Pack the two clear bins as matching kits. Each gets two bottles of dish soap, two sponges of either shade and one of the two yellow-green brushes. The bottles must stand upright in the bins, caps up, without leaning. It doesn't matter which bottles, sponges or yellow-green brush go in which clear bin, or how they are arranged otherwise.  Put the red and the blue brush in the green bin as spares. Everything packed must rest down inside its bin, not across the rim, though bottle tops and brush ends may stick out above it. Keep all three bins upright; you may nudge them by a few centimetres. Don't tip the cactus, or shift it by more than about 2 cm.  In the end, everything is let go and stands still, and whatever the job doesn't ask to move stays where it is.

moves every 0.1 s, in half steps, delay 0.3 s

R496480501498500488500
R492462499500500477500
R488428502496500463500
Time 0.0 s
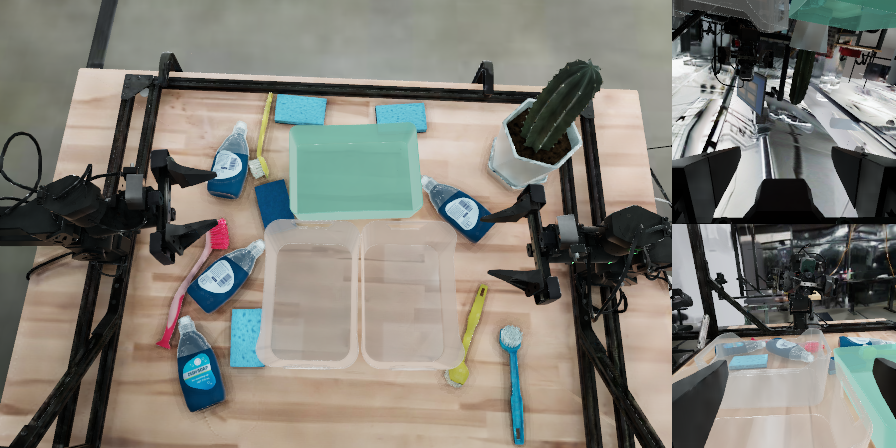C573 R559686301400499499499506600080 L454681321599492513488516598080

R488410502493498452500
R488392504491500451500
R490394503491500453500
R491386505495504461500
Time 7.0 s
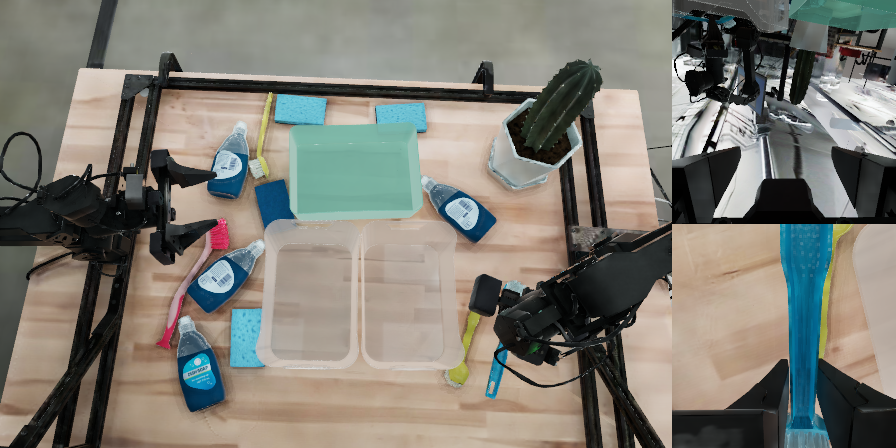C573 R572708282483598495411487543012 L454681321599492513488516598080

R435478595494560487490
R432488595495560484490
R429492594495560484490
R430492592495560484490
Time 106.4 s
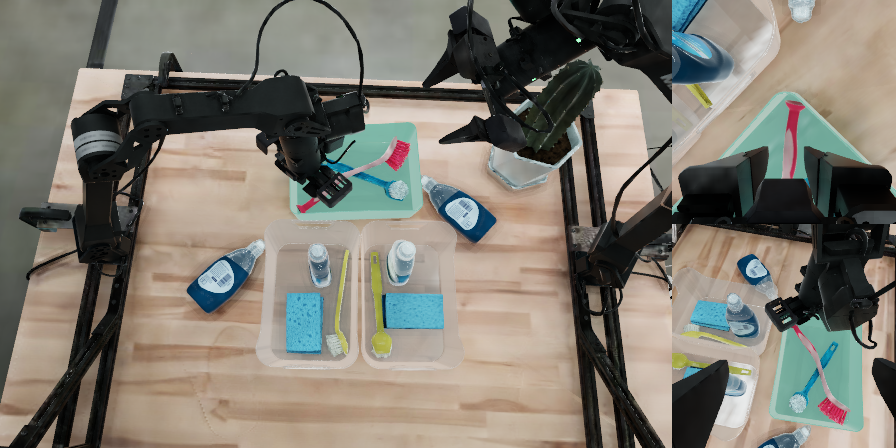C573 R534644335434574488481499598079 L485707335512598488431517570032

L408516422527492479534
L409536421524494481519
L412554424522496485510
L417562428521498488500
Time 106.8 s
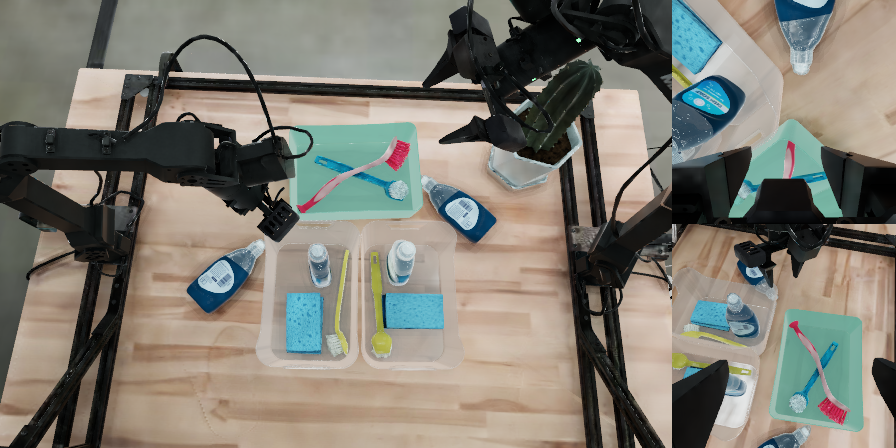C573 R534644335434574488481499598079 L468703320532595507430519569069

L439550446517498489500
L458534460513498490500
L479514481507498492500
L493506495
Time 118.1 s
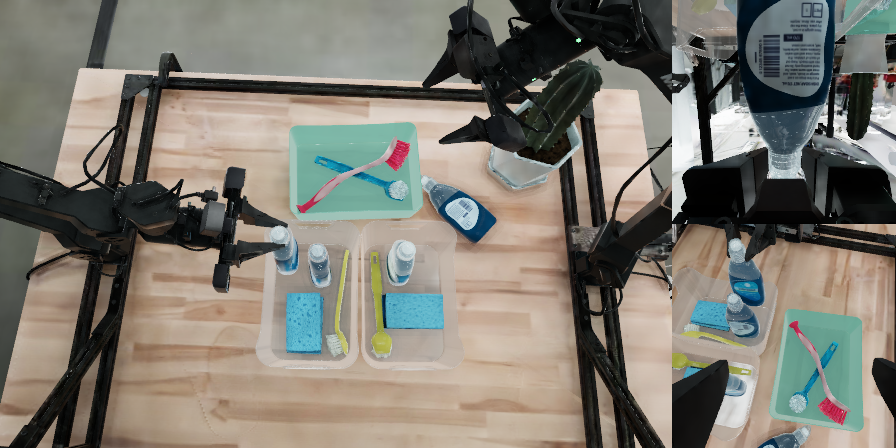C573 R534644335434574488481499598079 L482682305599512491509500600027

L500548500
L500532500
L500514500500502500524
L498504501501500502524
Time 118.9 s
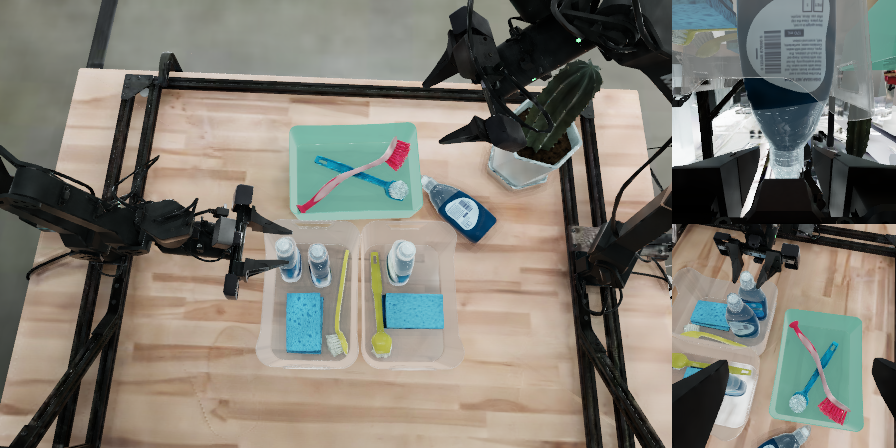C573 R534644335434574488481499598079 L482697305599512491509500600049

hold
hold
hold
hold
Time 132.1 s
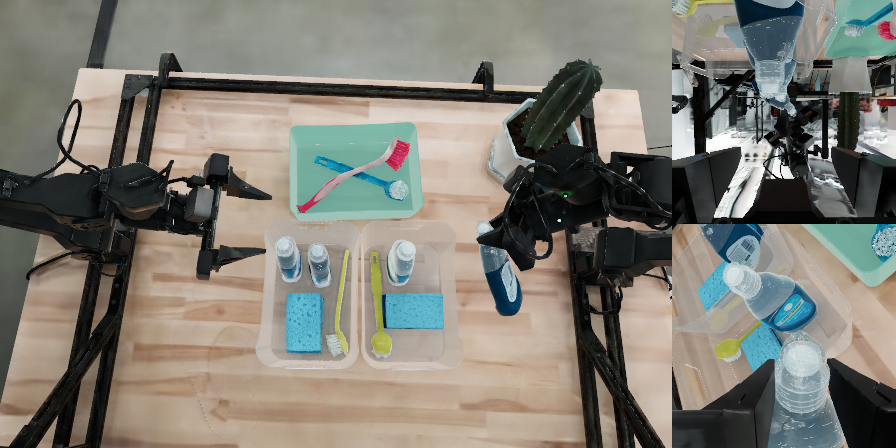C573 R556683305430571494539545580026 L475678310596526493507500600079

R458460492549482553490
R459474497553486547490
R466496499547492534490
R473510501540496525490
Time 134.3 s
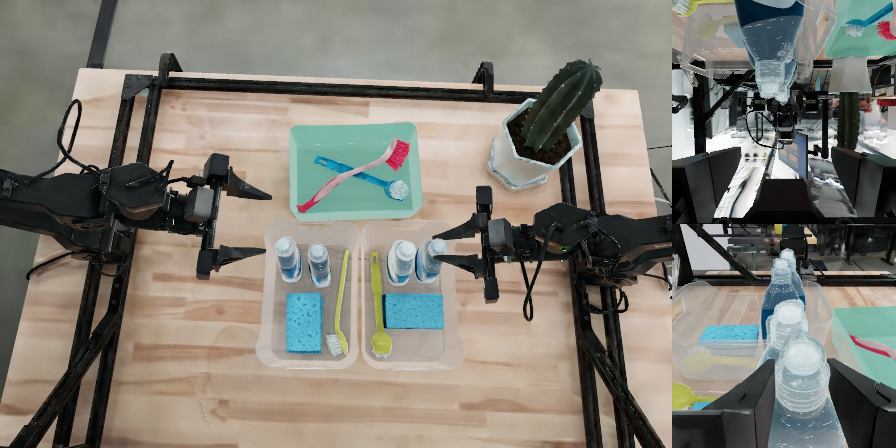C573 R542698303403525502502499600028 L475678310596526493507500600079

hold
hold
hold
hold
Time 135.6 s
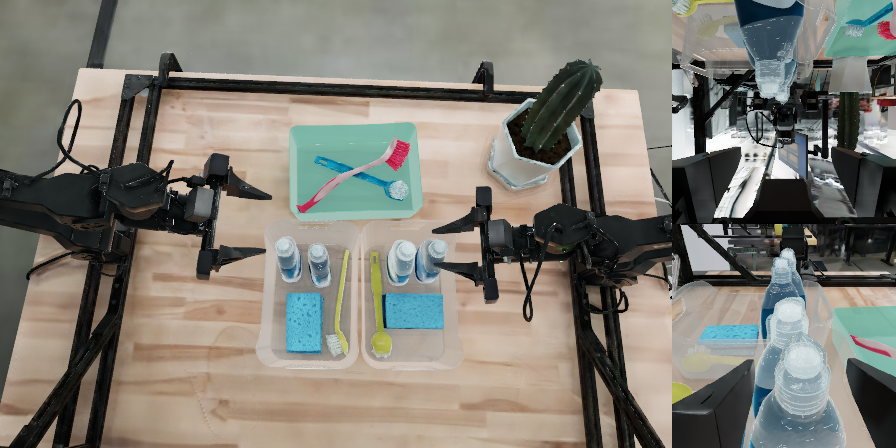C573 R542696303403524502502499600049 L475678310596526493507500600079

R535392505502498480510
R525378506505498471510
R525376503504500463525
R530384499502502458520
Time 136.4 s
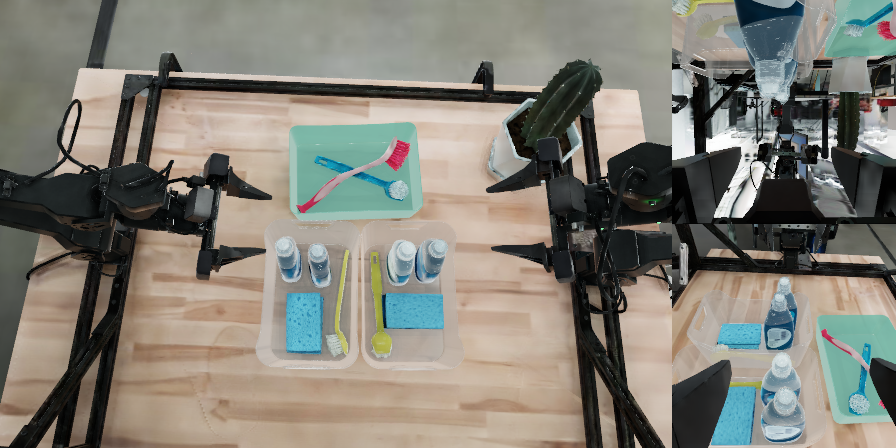C573 R556656304417556503501496600078 L475678310596526493507500600079

R525470503500504484500
R508490501
hold
hold
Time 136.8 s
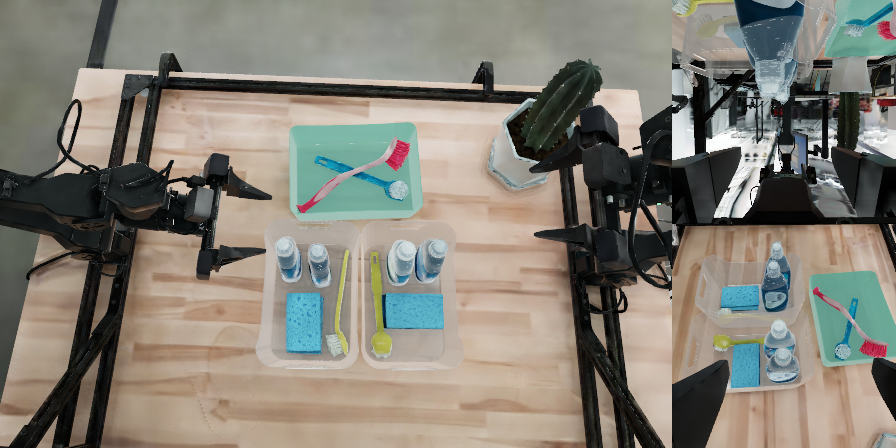C573 R565644305432573505506499600079 L475678310596526493507500600079

hold
hold
hold
hold
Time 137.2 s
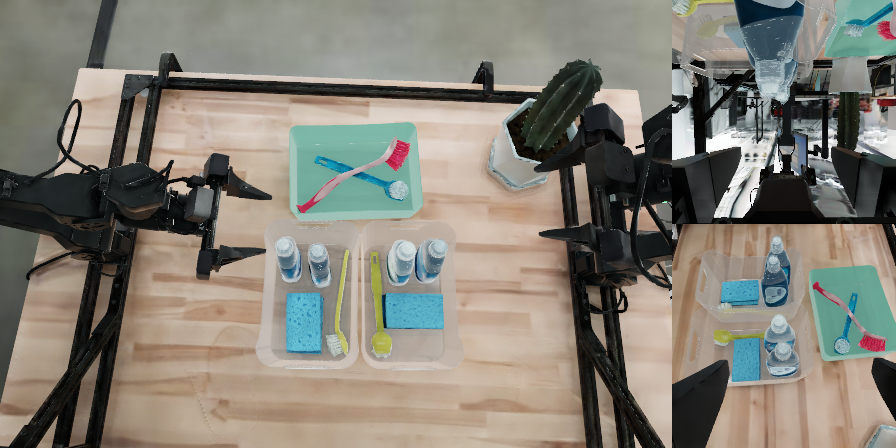C573 R565644304432573505506499600079 L475678310596526493507500600079

hold
hold
hold
hold
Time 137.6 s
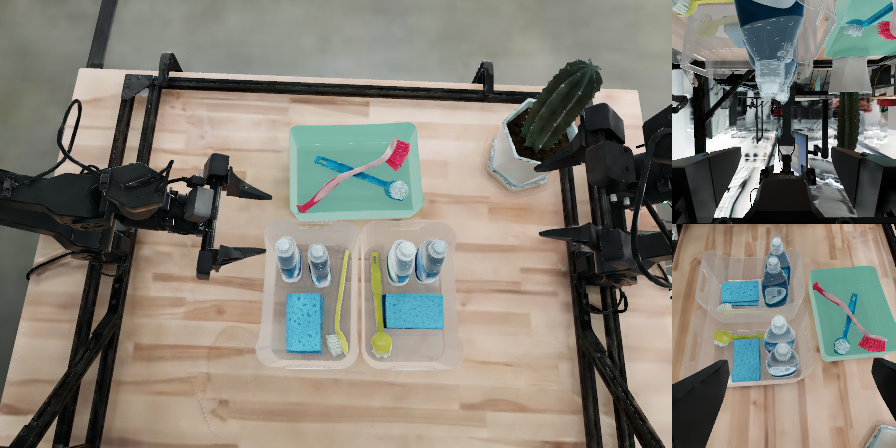C573 R565644304432573505506499600079 L475678310596526493507500600079

hold
hold
hold
hold
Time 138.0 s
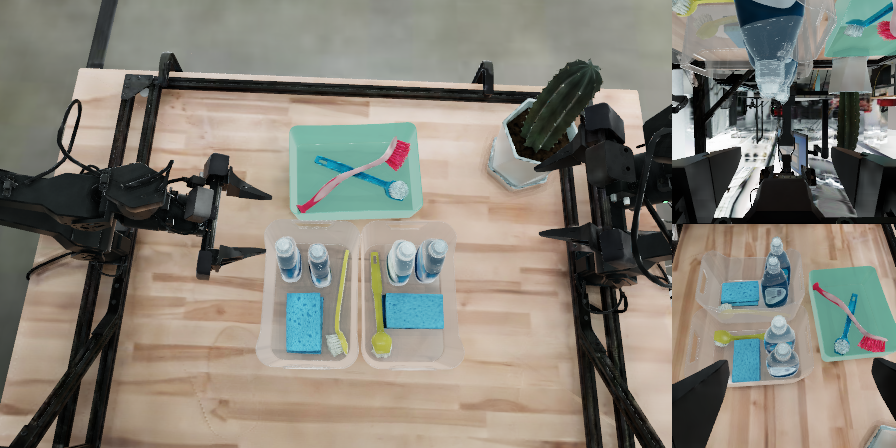C573 R565644304432573505506499600079 L475678310596526493507500600079

done
